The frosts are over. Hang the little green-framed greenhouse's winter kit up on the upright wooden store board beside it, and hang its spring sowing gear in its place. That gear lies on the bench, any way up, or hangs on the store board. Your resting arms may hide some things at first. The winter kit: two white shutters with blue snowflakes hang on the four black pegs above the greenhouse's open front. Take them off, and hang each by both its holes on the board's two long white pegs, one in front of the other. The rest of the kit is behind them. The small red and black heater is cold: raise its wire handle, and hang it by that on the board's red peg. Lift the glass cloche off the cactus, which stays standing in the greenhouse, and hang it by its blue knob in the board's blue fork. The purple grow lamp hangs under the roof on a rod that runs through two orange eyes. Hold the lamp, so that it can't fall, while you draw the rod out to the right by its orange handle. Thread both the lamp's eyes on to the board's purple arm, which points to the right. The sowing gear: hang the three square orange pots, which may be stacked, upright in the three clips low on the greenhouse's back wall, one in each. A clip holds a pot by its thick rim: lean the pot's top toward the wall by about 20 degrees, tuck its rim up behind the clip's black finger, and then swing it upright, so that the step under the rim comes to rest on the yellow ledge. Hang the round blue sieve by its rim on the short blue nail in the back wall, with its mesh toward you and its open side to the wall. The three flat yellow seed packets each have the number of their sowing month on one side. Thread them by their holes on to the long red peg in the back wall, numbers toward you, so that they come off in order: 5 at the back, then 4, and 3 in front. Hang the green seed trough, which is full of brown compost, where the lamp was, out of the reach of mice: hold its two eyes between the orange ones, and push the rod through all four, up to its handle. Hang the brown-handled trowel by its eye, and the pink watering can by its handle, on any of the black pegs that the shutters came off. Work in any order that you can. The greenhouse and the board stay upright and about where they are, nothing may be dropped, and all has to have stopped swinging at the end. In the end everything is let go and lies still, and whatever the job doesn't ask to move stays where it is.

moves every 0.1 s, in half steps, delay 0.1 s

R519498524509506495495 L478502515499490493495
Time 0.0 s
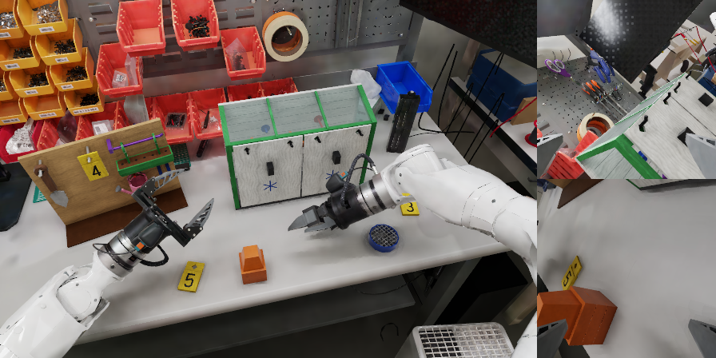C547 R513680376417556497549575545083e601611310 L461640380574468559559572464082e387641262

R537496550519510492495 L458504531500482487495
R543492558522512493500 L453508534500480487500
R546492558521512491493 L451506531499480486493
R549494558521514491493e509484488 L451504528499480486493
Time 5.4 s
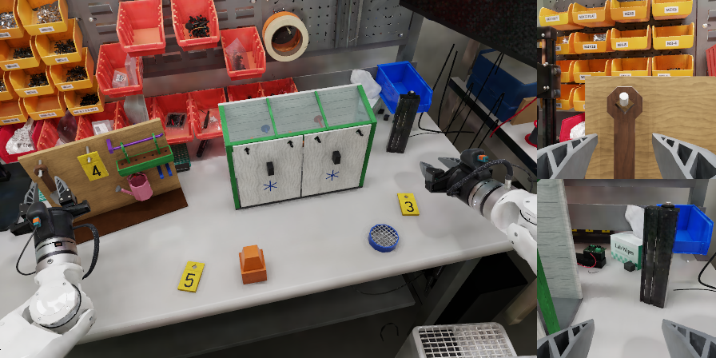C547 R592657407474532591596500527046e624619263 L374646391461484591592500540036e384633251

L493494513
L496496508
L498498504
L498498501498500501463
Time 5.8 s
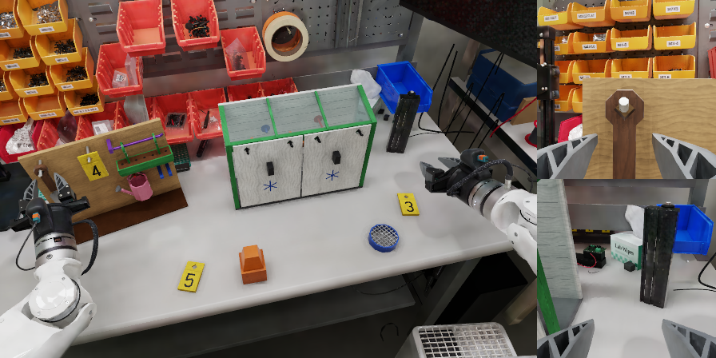C547 R592657407474532591596500527046e624619263 L374645393461483591592500540036e384635252

L498498501498500501463
L498496501500500500476
L501498502500500500486
L501498502500500500486
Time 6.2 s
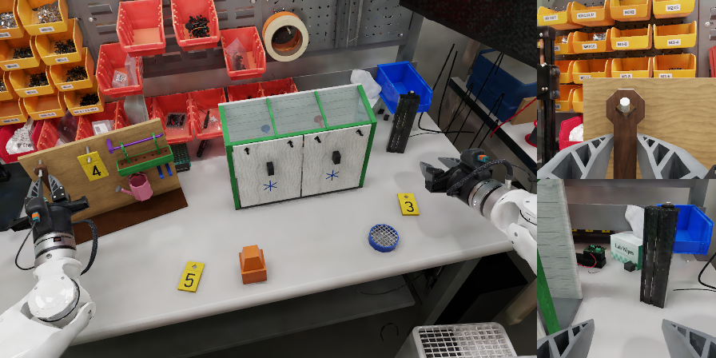C547 R592657407474532591596500527046e624619263 L373645393461484591592501540014e384635251

L500500500500500500486
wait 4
L502498499496500498490
L502496499493500495490
L504494492491500495490
L506498488488500494490
L507496487486502496490
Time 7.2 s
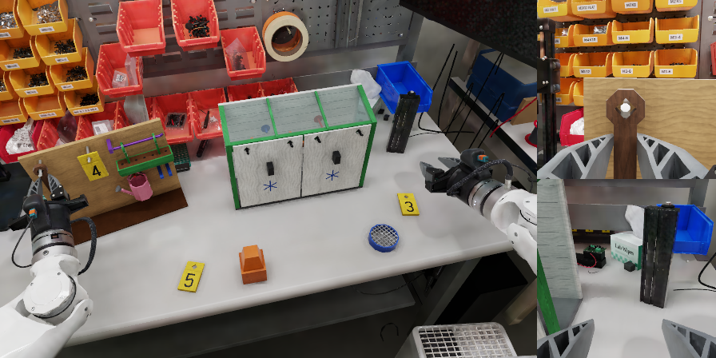C547 R592657407474532591596500527046e624619263 L374645392460490591592499540014e383631251

L507496489490502497490
L507496489490500497490
L506502488486500496490
L507496487488502497490
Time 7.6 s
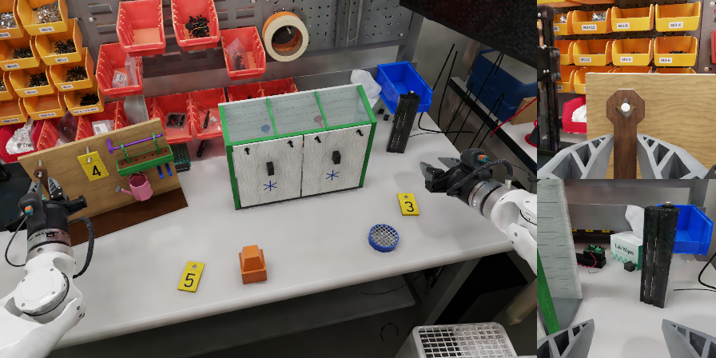C547 R592657407474532591596500527046e624619263 L375645390460499592592499540014e382622249

L505496491490500497490
L505500491492500496490
L507496489492500496490
L506492488
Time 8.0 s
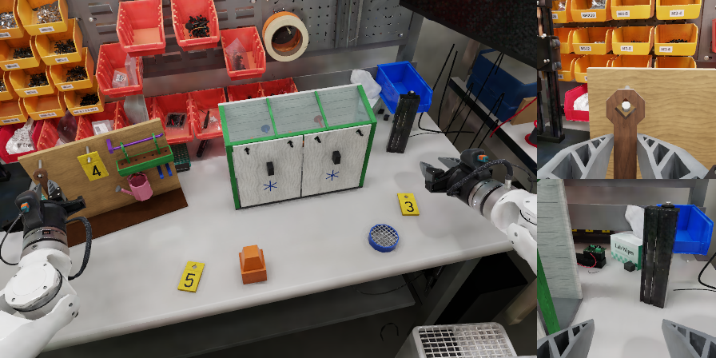C547 R592657407474532591596500527046e624619263 L376645387460507592592499540014e382614248

L506492488
L504498489
L505498491
L504498492
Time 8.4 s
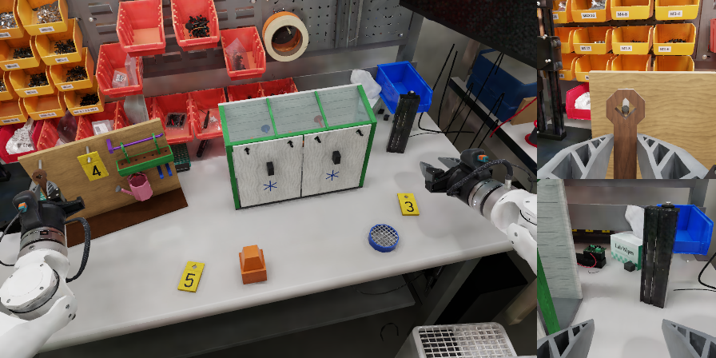C547 R592657407474532591596500527046e624619263 L377643385460508591592500540014e382609248

L502498493
L504500489
L504500486
L506502485
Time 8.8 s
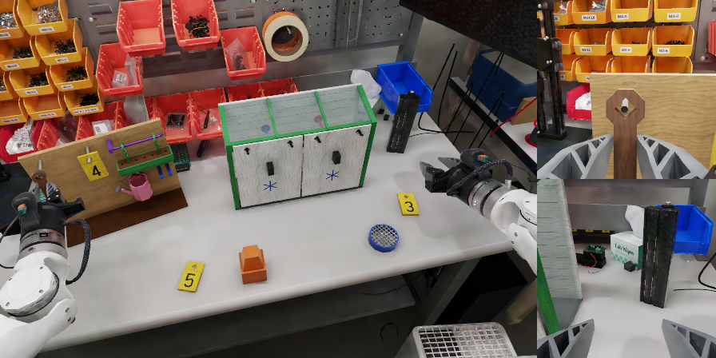C547 R592657407474532591596500527046e624619263 L378643384461508592592499540014e382606247

L503502490
L501504494
hold
hold
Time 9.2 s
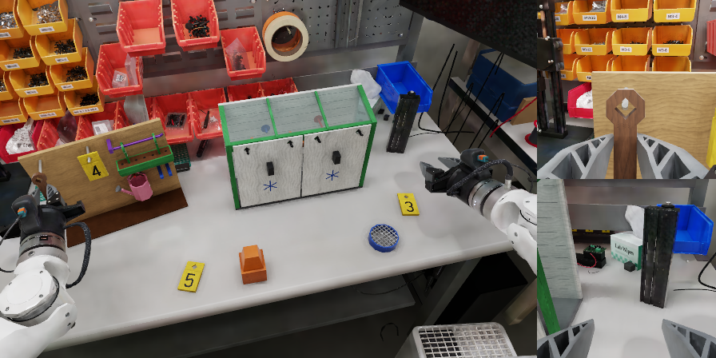C547 R592657407474532591596500527046e624619263 L378643382461508592592500540014e383603247

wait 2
L526514500492502496490
L554528501483504491490
L572528504483506488490
L551512506490504490490
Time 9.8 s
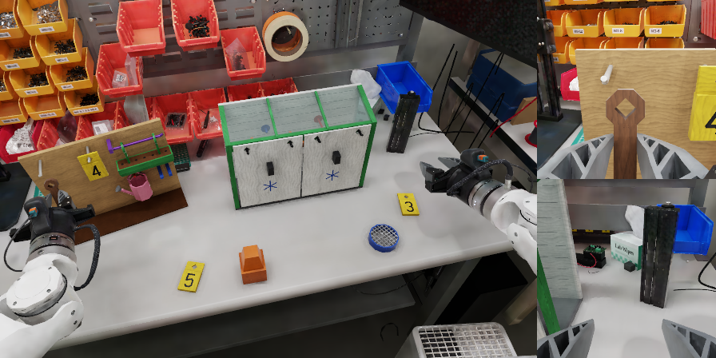C547 R592657407474532591596500527046e624619263 L385648382462518591592500538014e382606247

L549518507487504490490
L556526509483504491490
L569530510482504486490
L546512510490502490490
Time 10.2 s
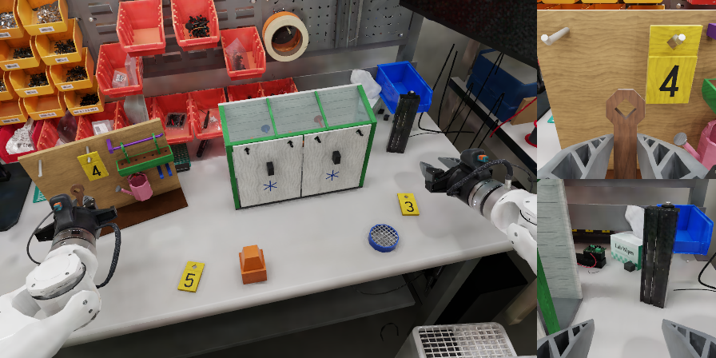C547 R592657407474532591596500527046e624619263 L395654383466532588593499536014e382619250

L546514513490504490490
L553530512481506489490
L561540513477506487490
L561538516477506490490
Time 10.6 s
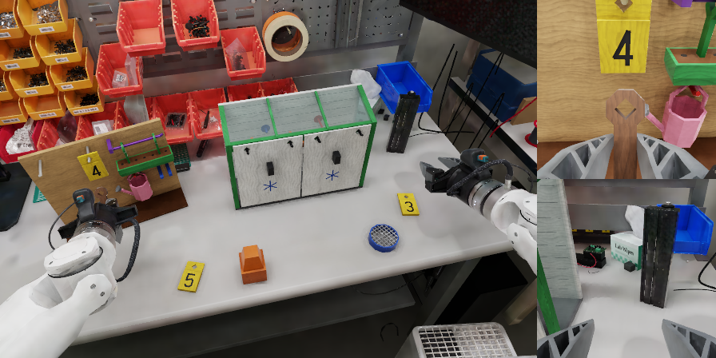C547 R592657407474532591596500527046e624619263 L406659384471545585594497533014e385635257

L562540517476506489490
L559538517477504490490
L558536518475504491490
L562542517474506490490
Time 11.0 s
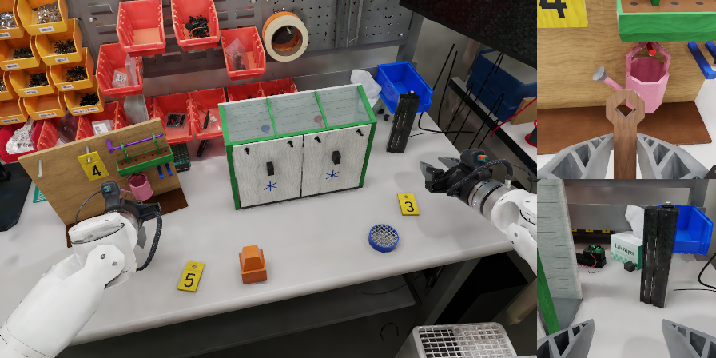C547 R592657407474532591596500527046e624619263 L418667387477561576595497531014e391645270

L555536518477506490490e524494563
L556536517475506494490e521480562
L556536517473506495490
L557536514475506494490
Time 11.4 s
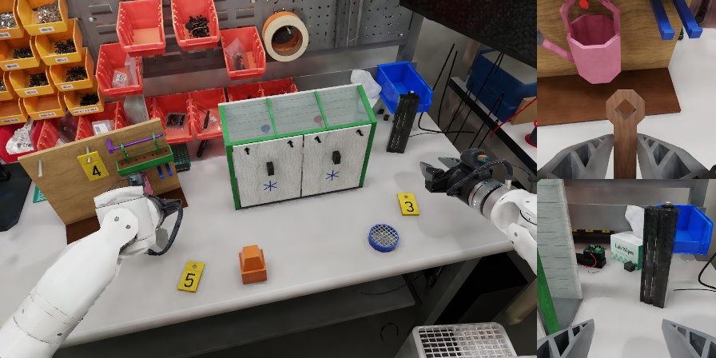C547 R592657407474532591596500527046e624619263 L429674390484574565596497527014e397645283

L554532513475504494490
L561532513472506494490e528450565
L556530512476506496490e525444557
L551528510475504497490
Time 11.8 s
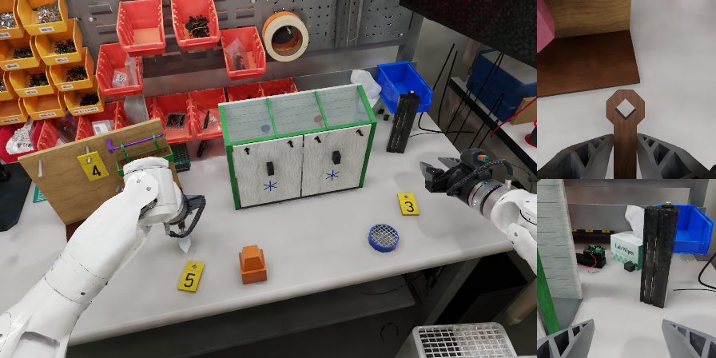C547 R592657407474532591596500527046e624619263 L442681392491586551597497523014e404640296

L562530507472504497490
L560522509475504497490e550448557
L551520506477504500490e548450548
L544518504480502500490
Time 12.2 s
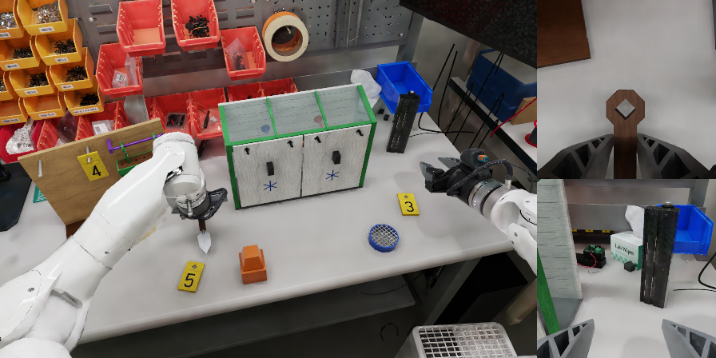C547 R592657407474532591596500527046e624619263 L454686393495594534598498521014e412631306

L542516502482502499490
L532512502486502498490
L525508503490500500490
L516508500493500501490e517468512
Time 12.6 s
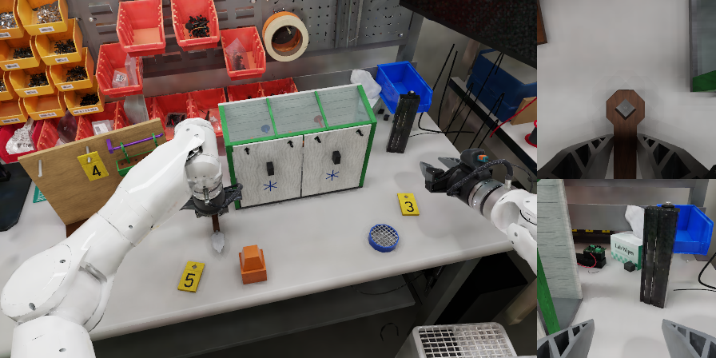C547 R592657407474532591596500527046e624619263 L462688394496597524598499519014e420625313

L508510501e505468506
L497514502
L497518500
L498518501
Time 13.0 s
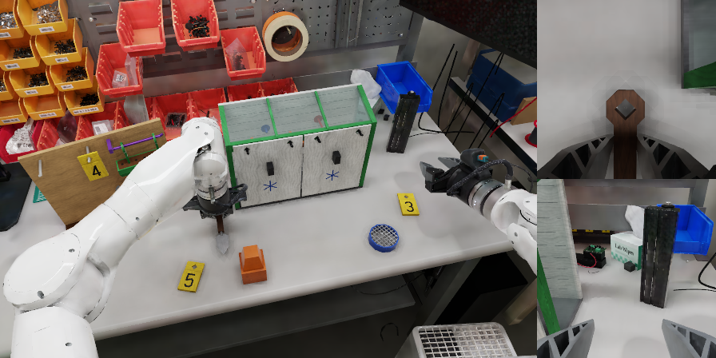C547 R592657407474532591596500527046e624619263 L464690394496598522598500519014e422621314

L500520500e502478503
L502518499e502472503
L493508501
L494506499
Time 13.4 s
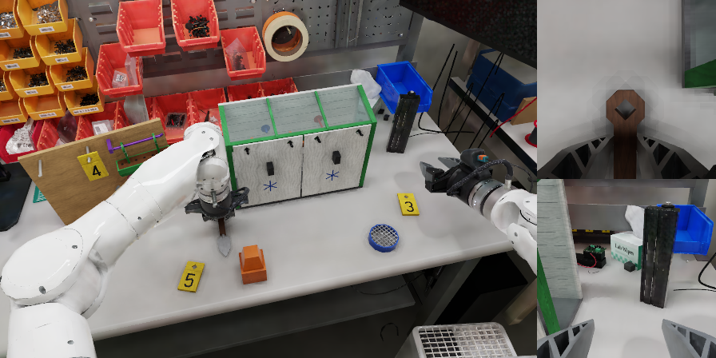C547 R592657407474532591596500527046e624619263 L464693394496598521598500519014e423618314

hold
hold
L498500501497500500514
L498500501497500500514
L501500502500500500512
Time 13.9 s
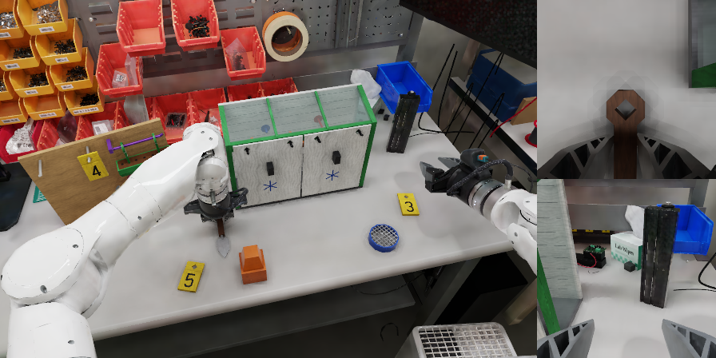C547 R592657407474532591596500527046e624619263 L463694394496598520598500519020e423618314

hold
hold
hold
hold
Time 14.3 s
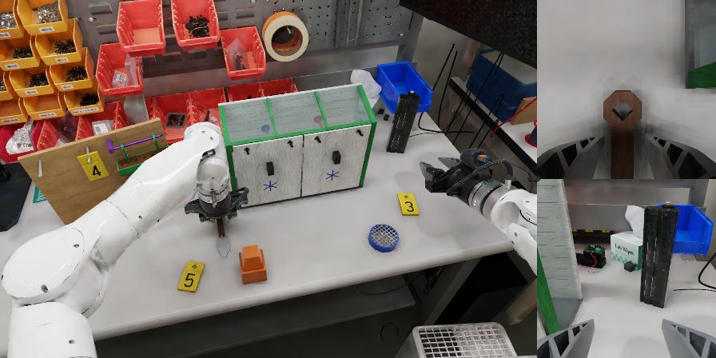C547 R592657407474532591596500527046e624619263 L464693394496598521598500519027e423618314

L499468493
L502436486
L491418492511500501500
L476424496521498504500e451450470
L457456501531498506500e437462458
